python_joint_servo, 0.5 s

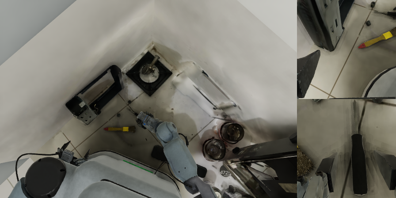R joints -58 75 -21 76 -14 -23 -33, 280 101 20, 11 57 -82, 98 -20 0, 49. L joints 163 -71 -39 -125 -19 -19 -4, 34 297 266, 70 0 -71, 0 -100 0, 101. Camera 202 10 1358, 15 6 -99, 37 -93 0
right.servo_j([-1.015, 1.302, -0.375, 1.329, -0.248, -0.410, -0.573])
right.gripper.move(0.049)
left.servo_j([2.837, -1.243, -0.680, -2.188, -0.332, -0.335, -0.075])
left.gripper.move(0.101)

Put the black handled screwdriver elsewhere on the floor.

right.servo_j([-0.991, 1.302, -0.411, 1.293, -0.214, -0.392, -0.542])
